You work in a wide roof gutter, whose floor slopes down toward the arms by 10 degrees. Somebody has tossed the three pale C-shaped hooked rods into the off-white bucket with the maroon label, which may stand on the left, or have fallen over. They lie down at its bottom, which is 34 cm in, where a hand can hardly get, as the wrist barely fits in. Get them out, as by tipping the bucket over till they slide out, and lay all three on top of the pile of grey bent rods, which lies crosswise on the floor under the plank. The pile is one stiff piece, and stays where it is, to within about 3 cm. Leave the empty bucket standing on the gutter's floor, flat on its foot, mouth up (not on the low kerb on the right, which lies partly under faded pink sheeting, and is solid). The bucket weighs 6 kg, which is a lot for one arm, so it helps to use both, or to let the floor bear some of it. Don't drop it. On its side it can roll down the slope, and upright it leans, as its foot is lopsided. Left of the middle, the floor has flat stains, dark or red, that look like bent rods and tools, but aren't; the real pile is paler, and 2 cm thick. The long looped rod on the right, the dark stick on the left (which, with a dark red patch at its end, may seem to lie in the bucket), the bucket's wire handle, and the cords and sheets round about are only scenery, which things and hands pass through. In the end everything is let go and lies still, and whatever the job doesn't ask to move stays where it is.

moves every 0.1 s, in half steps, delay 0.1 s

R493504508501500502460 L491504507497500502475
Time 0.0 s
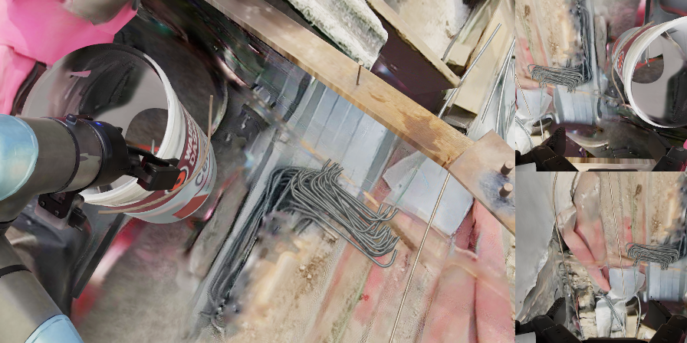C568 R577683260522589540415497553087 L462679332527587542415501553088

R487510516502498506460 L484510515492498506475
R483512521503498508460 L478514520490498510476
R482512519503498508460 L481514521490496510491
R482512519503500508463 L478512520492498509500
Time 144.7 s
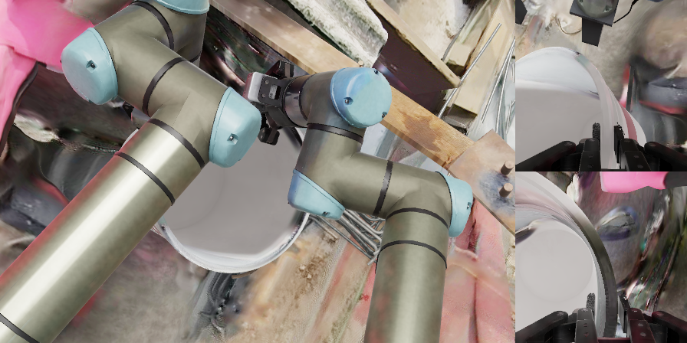C568 R497720373456580541522465591027 L461711347481596478406488531016

R498504504
R498504504
R497504502
R497504502
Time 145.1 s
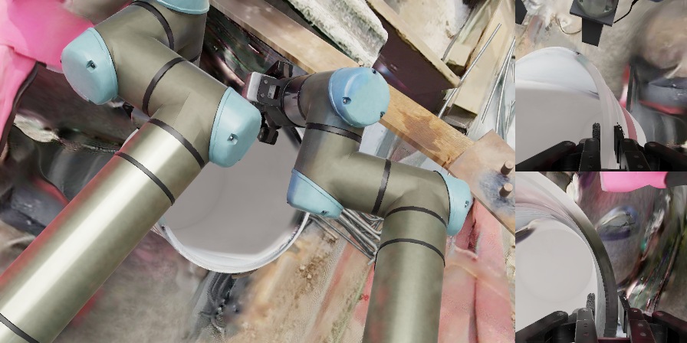C568 R496721373456580541522465591027 L461711347481596478406488531016

R497504502
R498506501
R498504501
R498504501
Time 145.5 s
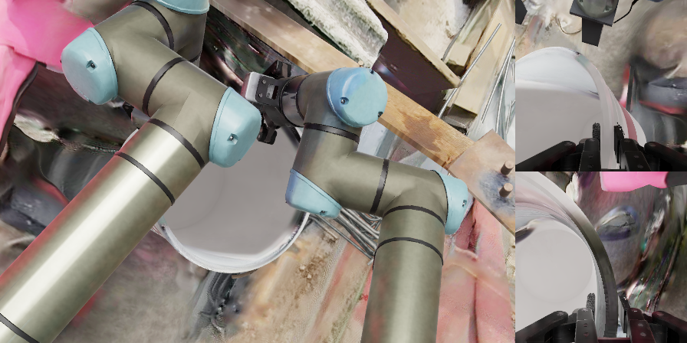C568 R496722374456580541522465591027 L461711347481596478406488531016

R497504502
R498506504
R498506504
R498504504
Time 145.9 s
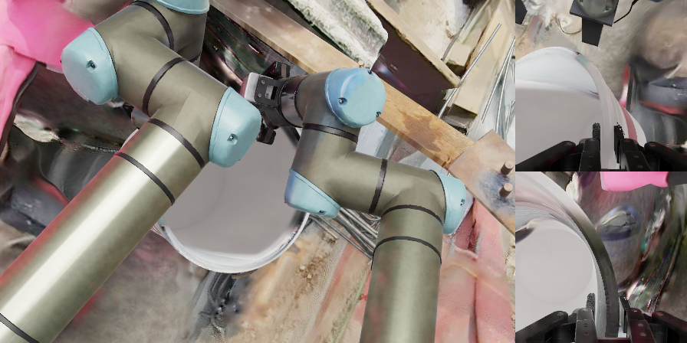C568 R495723374456580541522465591027 L461711347481596478406488531016

R497502502
R497502502
hold
hold
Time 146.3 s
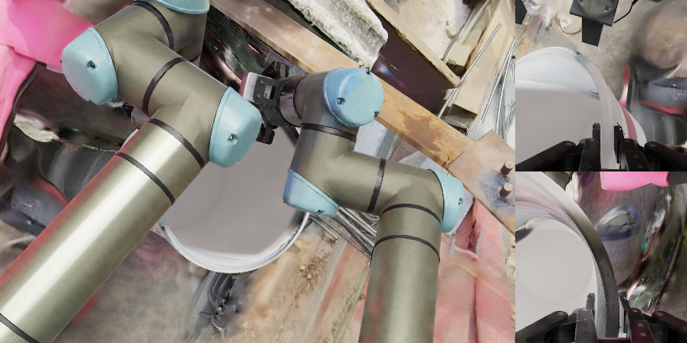C568 R495723374456580541522465591027 L461711347481596478406488531016

hold
hold
R500500500500500500473 L500500500500500500514
R500500500500500500473 L500500500500500500509
R500500500500500500473 L500500500500500500509
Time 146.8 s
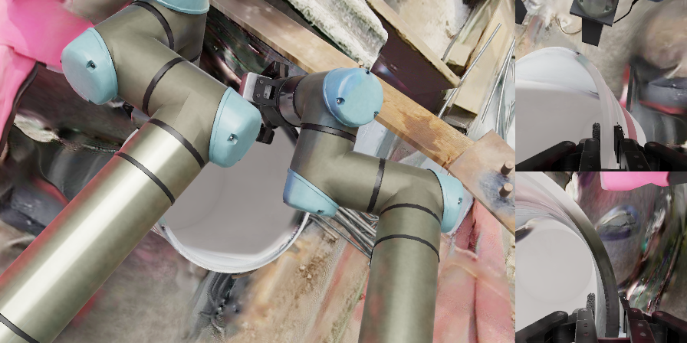C568 R495723374456580541522465591020 L461711347481596478406489531020

R503500500502500499488
R503500500502500499488
R503500500502500499488
hold
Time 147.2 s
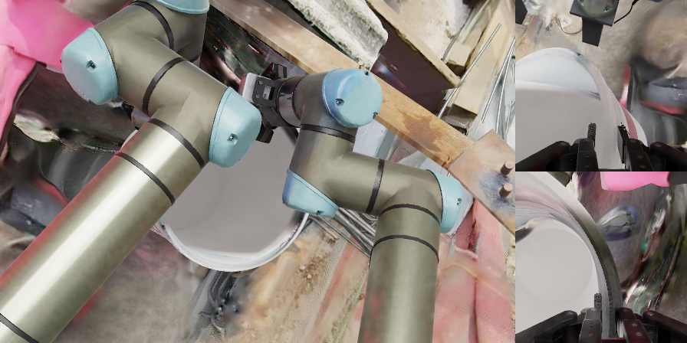C568 R495723374456580542522465591013 L461711347481596478406489531025

hold
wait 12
L500502503499500498519
L500504503499500498519
L499508506498502497518
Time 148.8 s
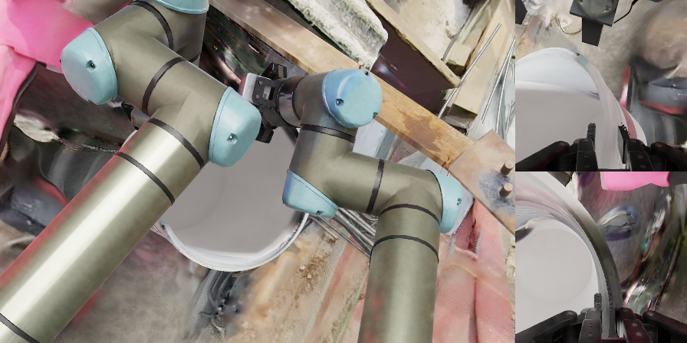C568 R495723374456580542522465591013 L461711347482596477405489531038

L501510504498504497506
L499512506496504495500
L501510504
L501508504499502496500
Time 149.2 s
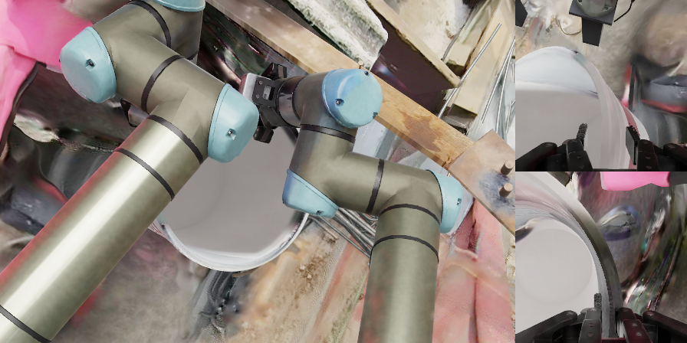C568 R495723374456580542522465591013 L461713348483596476406492533044

L500508503499504496500
L500508503
L500506503
L500506503499502498500
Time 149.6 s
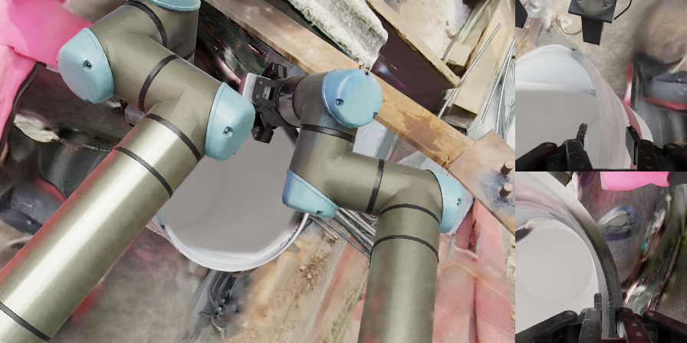C568 R495723374456580542522465591013 L461714348485596476406493534044

L500506503
L500506503498502497500
L501506502
L501506502
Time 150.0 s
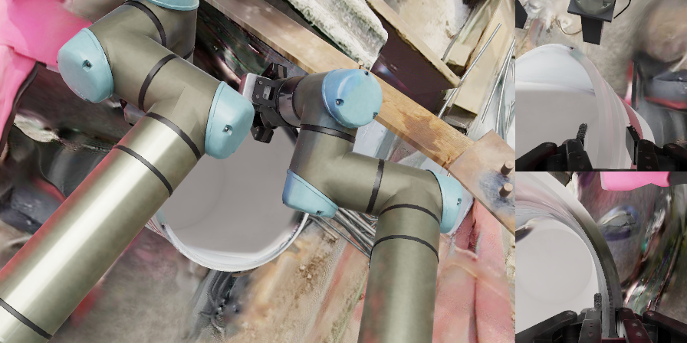C568 R495723374456580542522465591013 L460715349485596476407495535044

L501506502499502498500
L500506503
L500506503500504497500
L500506503
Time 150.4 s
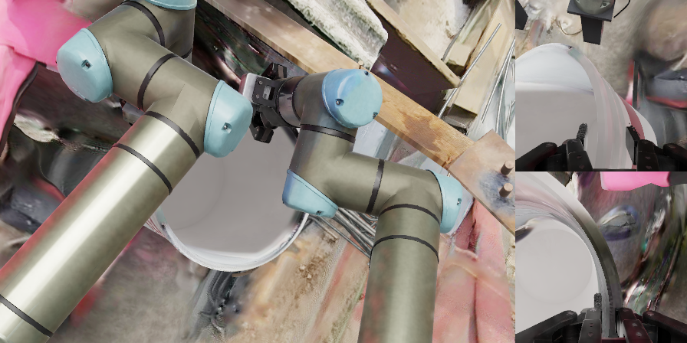C568 R495723374456580542522465591013 L460716349486596475407496537044

L501506502499502496500
L501504502
hold
hold
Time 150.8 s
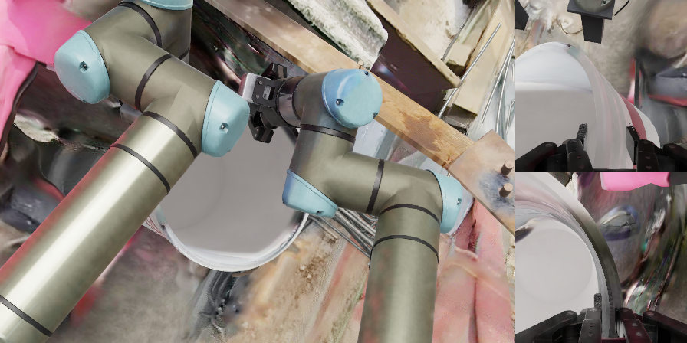C568 R495723374456580542522465591013 L460716349488596475407498537044

hold
hold
R503500500500500500531 L501500502500500500460
R503500500500500500531 L500500500500500500460
R503500500500500500531 L500500500500500500460
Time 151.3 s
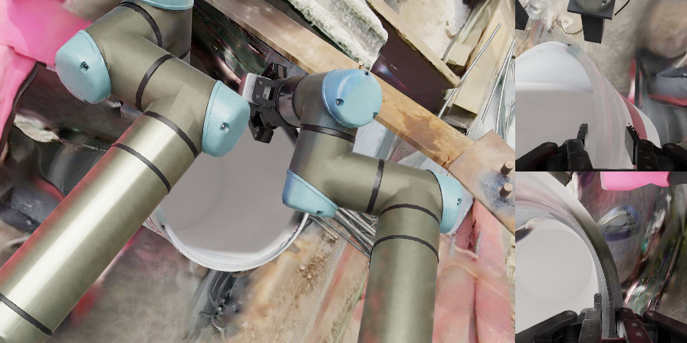C568 R495723374456580542522465591018 L460716349487596475407498537039

R500498500500500500522 L501500502500500500467
R500498500500500500510 L501500502500500500466
L501500502500500500466
hold
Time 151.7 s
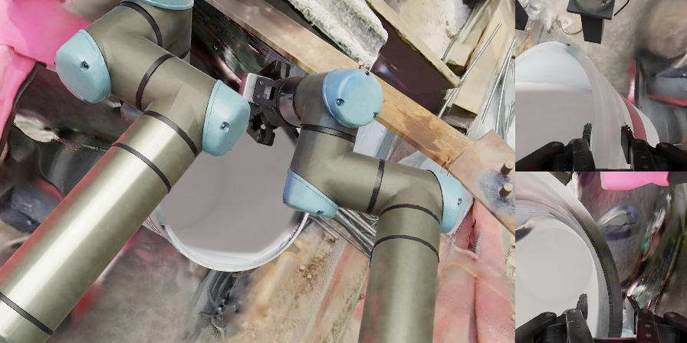C568 R495723374456580542522465591044 L460716349487596475407497537034

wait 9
R505492496
R509484493
R514476489
R514476489
R514476489
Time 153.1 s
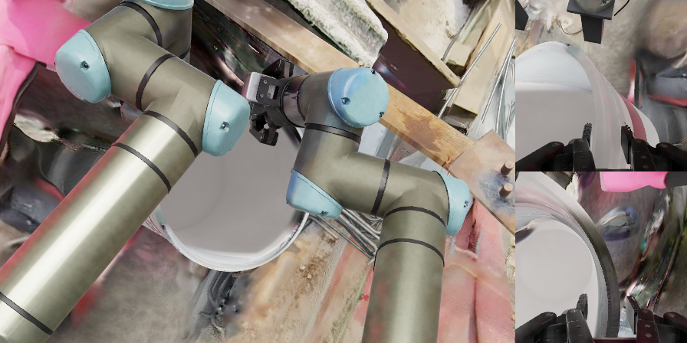C568 R497720373456580542522465591044 L460716349487596475407497537034

R513478490
R511480491
R508488494
R508488494
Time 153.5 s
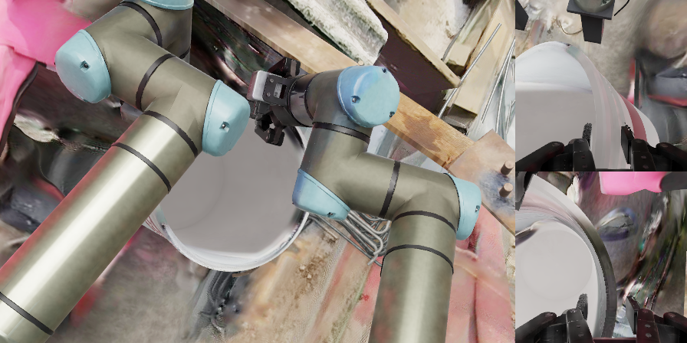C568 R499717371456580542522465591044 L460716349487596475407497537034

R508488494
R508486494
R508488494
R506488495
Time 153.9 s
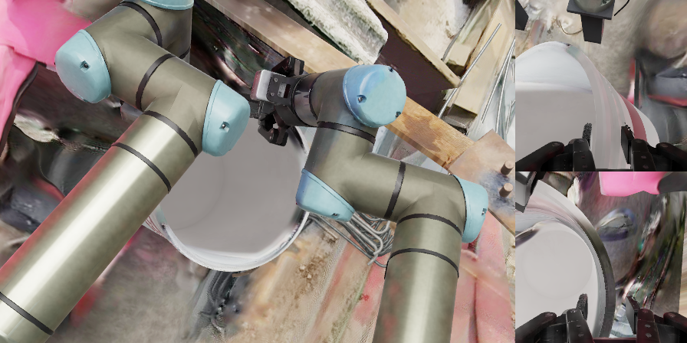C568 R500714370456580542522465591044 L460716349487596475407497537034

R506490495
R505492496
R506492495
R505492496
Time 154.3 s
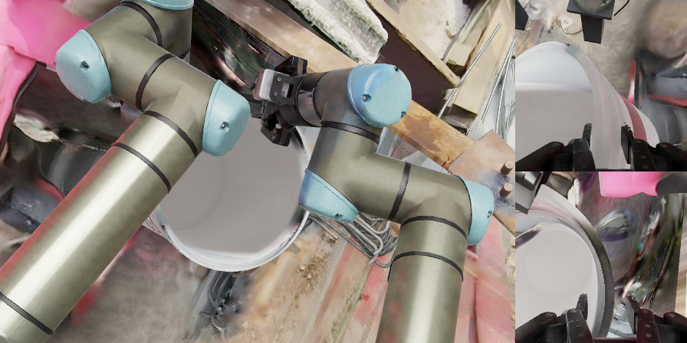C568 R501712369456580542522465591044 L460716349487596475407497537034

R505492496
R503494498
R503496498
R503496498
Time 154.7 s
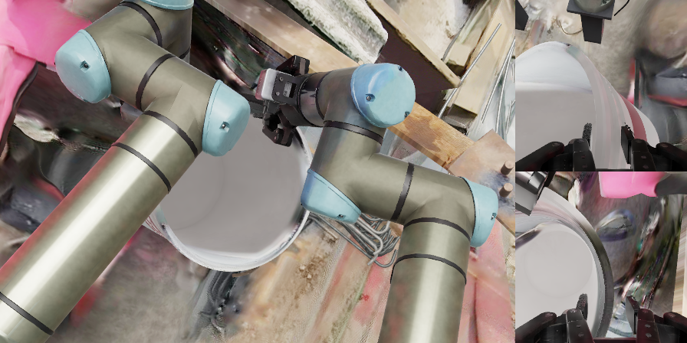C568 R502711369456580542522465591044 L460716349487596475407497537034

R503496498
R503496498
R503496498
R503496498
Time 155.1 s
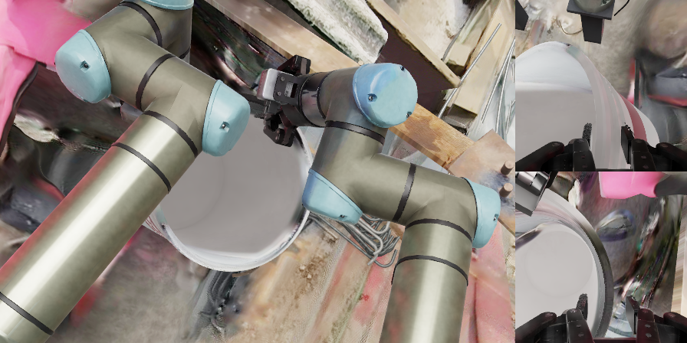C568 R502710368456580542522465591044 L460716349487596475407497537034

R504494499
R504496499
R503496498
R503496498
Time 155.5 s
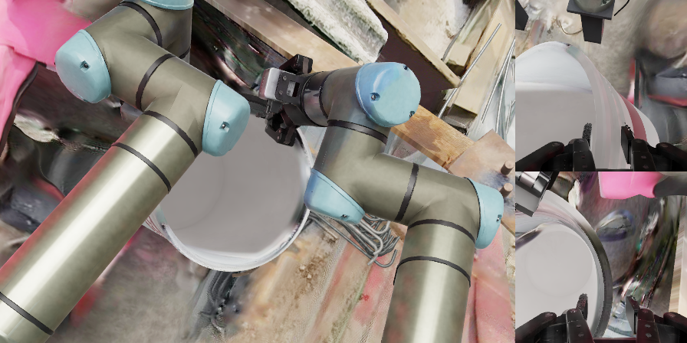C568 R503709368456580542522465591044 L460716349487596475407497537034

R503496498
hold
hold
hold
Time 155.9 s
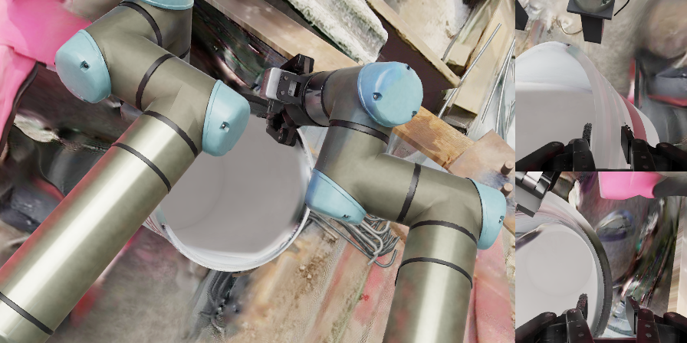C568 R503709368456580542522465591044 L460716349487596475407497537034

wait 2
L498500501
hold
L492500503499502498490
L491500505
L485500507499502496490
L486500508498500494490
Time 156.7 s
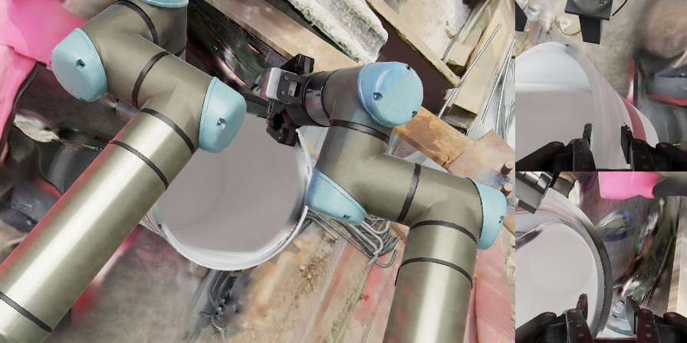C568 R503709368456580542522465591044 L458717350488596474408498538034

L480500511497500492490
L479500512497500492490
L474500513498502491490
L474500513498502491490
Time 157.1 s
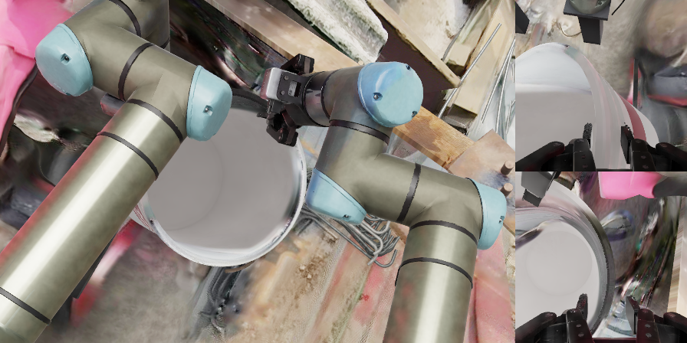C568 R503709368456580542522465591044 L454717352492596473408503538033

L474500513498502491490
L476500511498502491490
L476500514498502491490
L476500514498502491490
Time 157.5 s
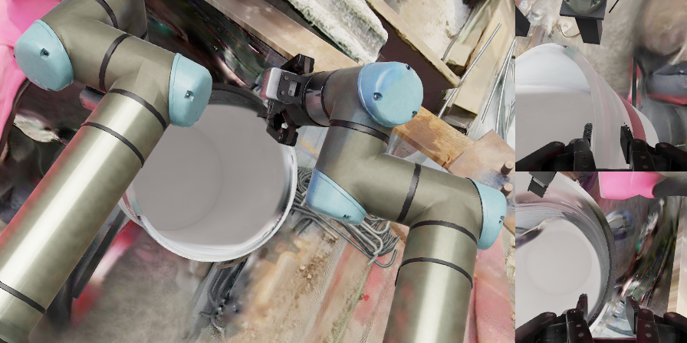C568 R503709368456580542522465591044 L448718354496596471409508540033

L476500514498500491490
L476500514498500491490
L476500514498500491490
L476500514498502491490
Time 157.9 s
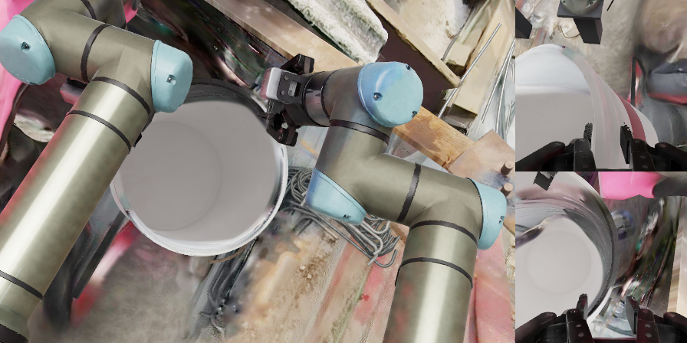C568 R503709368456580542522465591044 L443718356500595469409513540032

L477502513497502492490
L476502514497502492514
L476502514498502491500
L476502514498502491500
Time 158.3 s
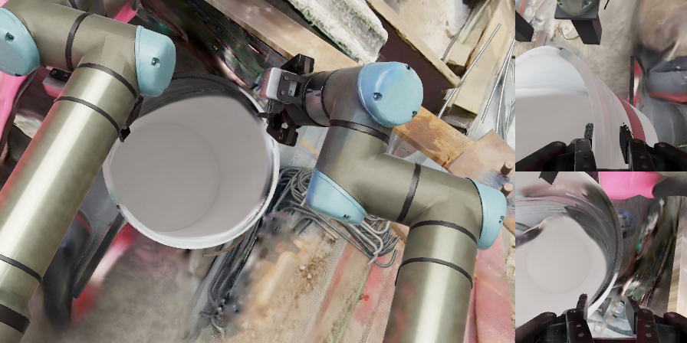C568 R503709368456580542522465591044 L439719358504594467410518540034

L476504514498502491494
L477506513497502492485
L477508513498500491486
L477510513497500492500
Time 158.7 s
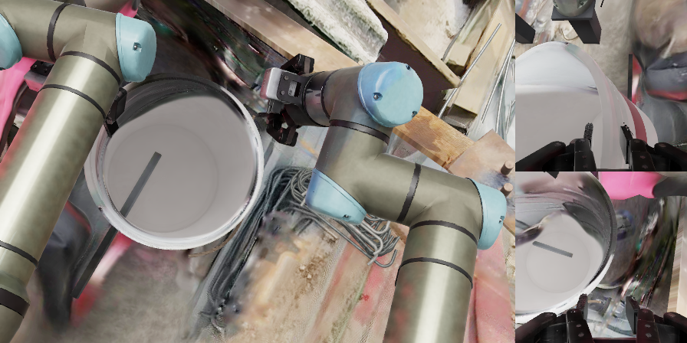C568 R503709368456580542522465591044 L433720361508594466412523541031

L478508515498500491500
L477506513497502492500
L477508513498502491500
L477508513497502492500
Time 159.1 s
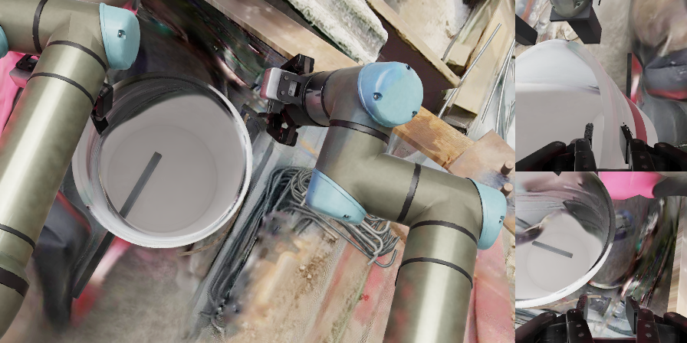C568 R503709368456580542522465591044 L428722363512592464413528541031

L478508515498502491500
L478508515495502491500
L478510515497502490500
L477510513497502492500
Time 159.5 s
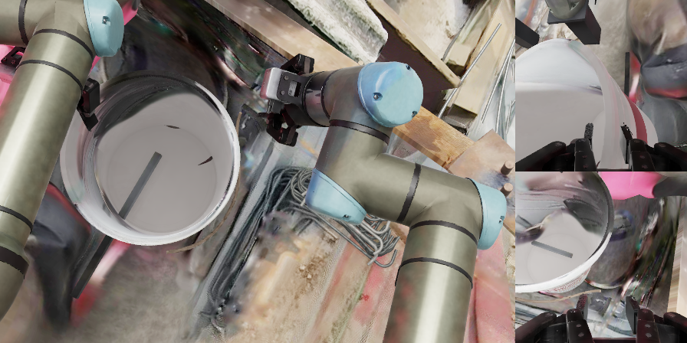C568 R503709368456580542522465591044 L423724366517591462415533541031

L480510513498500491500
L480510513497500492500
L480510513498500491500
L480510513497502492500
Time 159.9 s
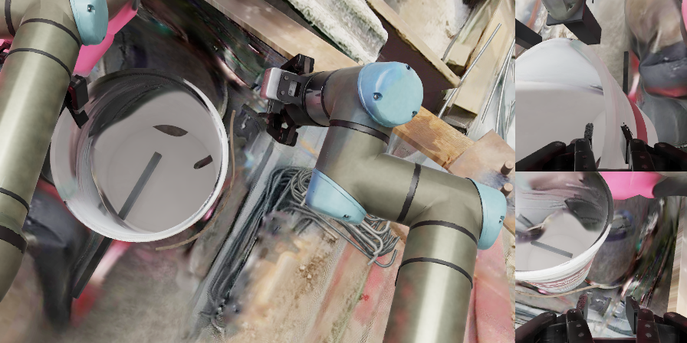C568 R503709368456580542522465591044 L418726368520589460417537541031

L478510515498502491500
L478510515498502491500
L480512513498502491500
L480512513497502492500
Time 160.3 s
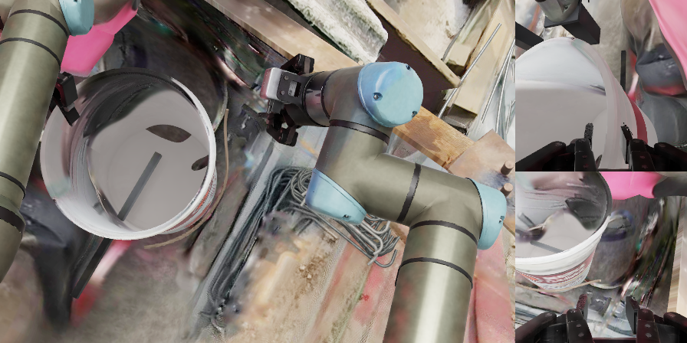C568 R503709368456580542522465591044 L413729370524588458419542542031

L481512515495502491500
L481512515495500491500
L481512515498500491500
L482514512498500491500
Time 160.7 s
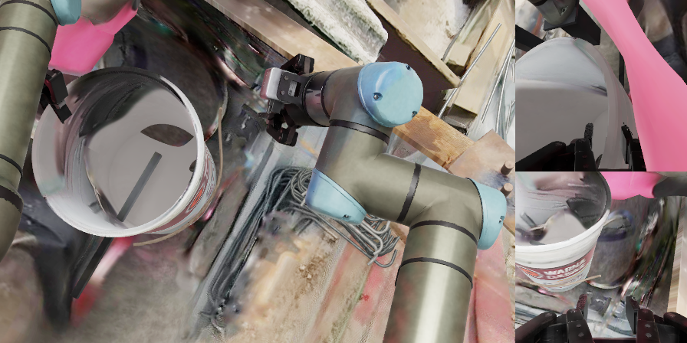C568 R503709368456580542522465591044 L409732373528585456422547541031

L482514512498502491500
L483512514497502492500
L489508509
L491508507498500494500
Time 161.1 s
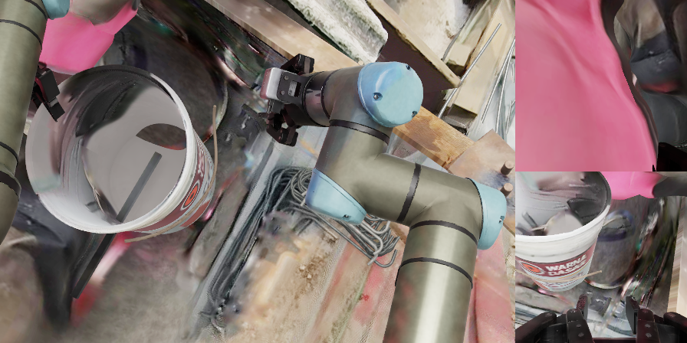C568 R503709368456580542522465591044 L405734375531584454424551541031

L489508506498500494500
L489508509498500494500
L492508506498500494500
L492506506
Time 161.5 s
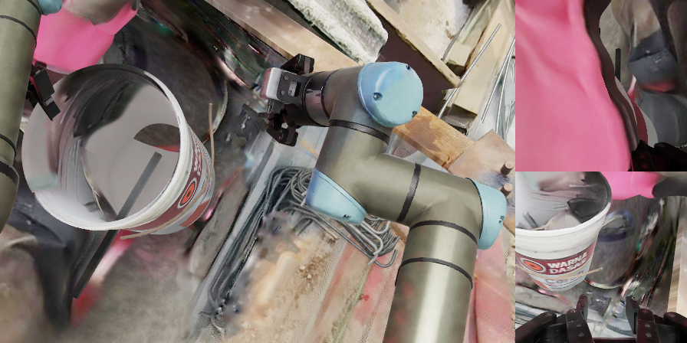C568 R503709368456580542522465591044 L403736376533582454426553541031

L492506506498502494500
L494506505
L494506505
L495504504498500497500
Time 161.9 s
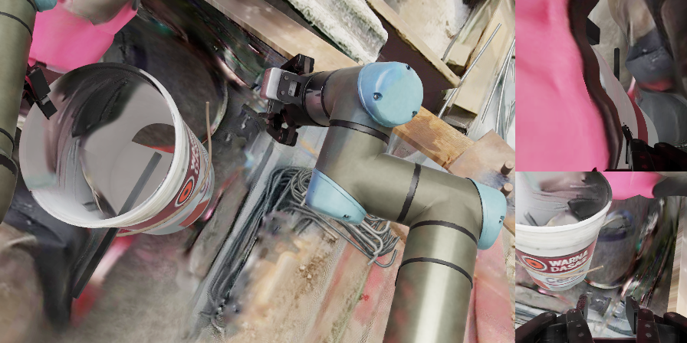C568 R503709368456580542522465591044 L401738377535581453427555541031

L497504505
L497504505
L498502504500500497500
L498502504
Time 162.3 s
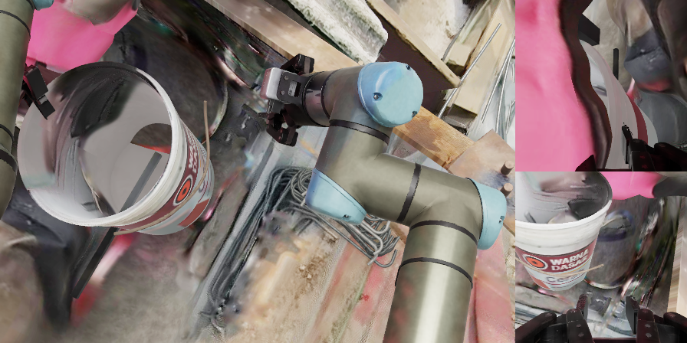C568 R503709368456580542522465591044 L399739378536580452428556541031

L500500503
L500500503499500496500
L500500503
L500500503
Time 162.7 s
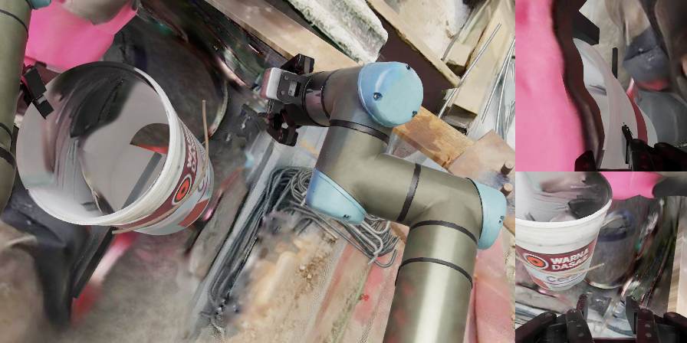C568 R503709368456580542522465591044 L398740378537579452429558541031

L501500502
L501500502
L500500503
L500502503
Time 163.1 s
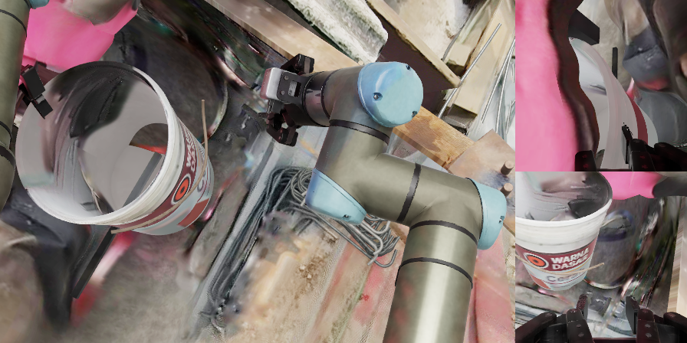C568 R503709368456580542522465591044 L398740379537579452429558541031

L498502501498500497500
L498500501
L501500502
L502500503
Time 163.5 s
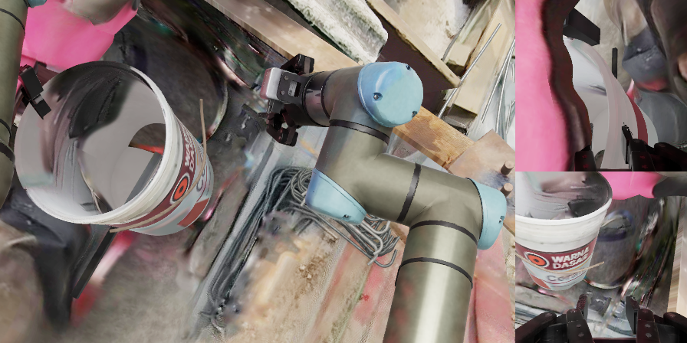C568 R503709368456580542522465591044 L397741379538578451430559540031

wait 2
L503498500
L503498500
L503498500
L504498502
L504498502
L504496502
L504496499
L504496499
L503496500500500497528
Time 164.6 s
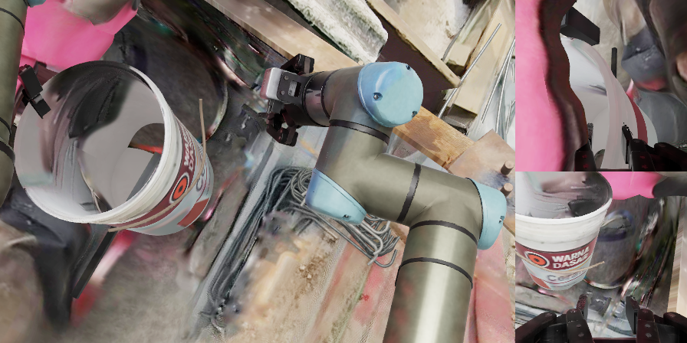C568 R503709368456580542522465591044 L397741379538578451430559540031

L503496500500500497528
L501496502499500498526
L497498502500500500514
L494492505
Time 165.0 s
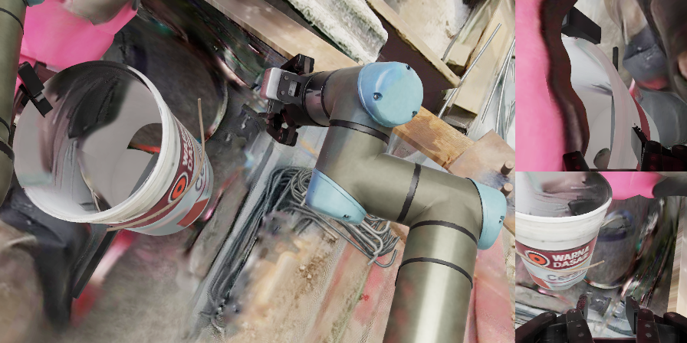C568 R503709368456580542522465591044 L397741380539578451431560540059

L492488503
L491472505
L488464504
L482444506
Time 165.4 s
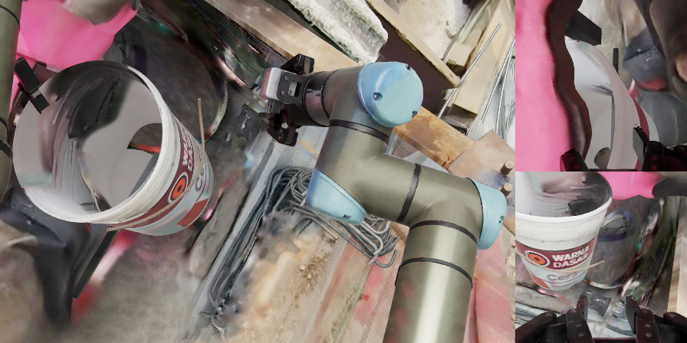C568 R503709368456580542522465591044 L395736380539578451431560540059

L479436506
L478428507
L478428507
L487454506
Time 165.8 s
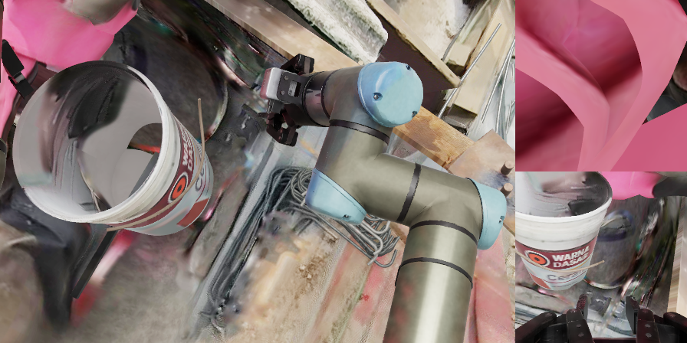C568 R503709368456580542522465591044 L392724382539578451431560540059

L494482502
hold
hold
hold
